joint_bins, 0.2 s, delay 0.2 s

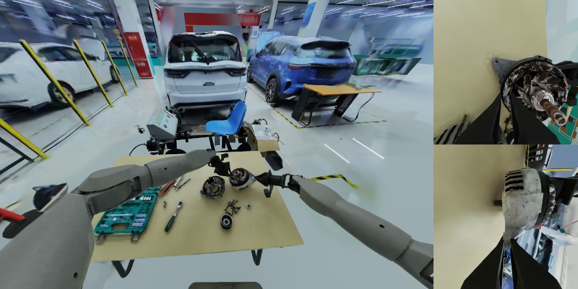R joints -23 -55 46 93 49 29 10, 602 -193 75, 47 73 -49, 18 47 86, 9. L joints 68 31 -92 -75 125 49 -13, 632 -26 70, -2 -59 -81, -31 -76 57, 17. Torso joints -307. Base. Camera 157 59 724, 77 0 -64, 0 -100 0

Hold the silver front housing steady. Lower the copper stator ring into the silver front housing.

128 128 128 128 128 128 128 0 129 130 129 126 129 130 127 50 128 128 128 128
